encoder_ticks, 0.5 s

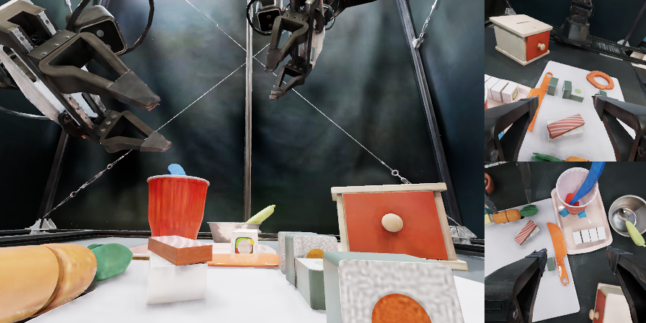R joints -14 -10 10 3 52 0, 92 -40 275, 10 59 -80, 97 -23 -4, 62. L joints -10 -14 66 -24 -38 2, -9 96 149, 8 -95 -29, -97 -14 21, 62. Camera -205 2 57, 96 2 27, 1 -100 2
1886,1939,2165,2080,2635,2049,62,1940,1893,2803,1780,1616,2070,62

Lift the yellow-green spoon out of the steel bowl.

1911,1928,2172,2057,2662,2009,62,2042,1912,2677,1830,1824,2113,62
